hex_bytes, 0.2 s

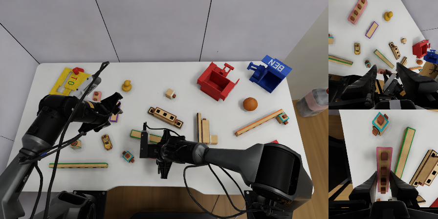R -40 793 159, -22 97 13, 7 -12 99, 31. L -189 625 251, 26 93 27, 73 -37 57, 53. Camera 854, -3 92 40, 100 4 0

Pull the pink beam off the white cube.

7C97518468717217E0FFF8AB7CE7D084A8A985478C
